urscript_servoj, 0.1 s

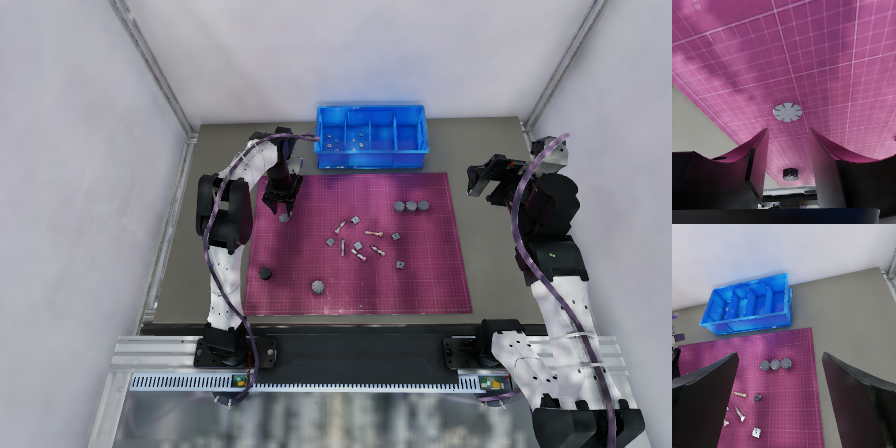R joints 0 45 51 -16 -3 16, 311 -282 323, 98 7 -17, 2 -96 -28, 84. L joints -13 129 107 -68 0 0, 398 215 40, -1 0 -100, -23 -97 0, 38. Camera -156 14 957, 48 4 -88, 1 -100 -4
servoj([0.0016, 0.7898, 0.8845, -0.2715, -0.0456, 0.2734]) # right
rq_move(0) # right
servoj([-0.2304, 2.2602, 1.8608, -1.1818, 0.0018, -0.0015]) # left
rq_move(140) # left

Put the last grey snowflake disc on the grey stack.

servoj([-0.2293, 2.2759, 1.8367, -1.1471, 0.0033, -0.0029]) # left
rq_move(139) # left
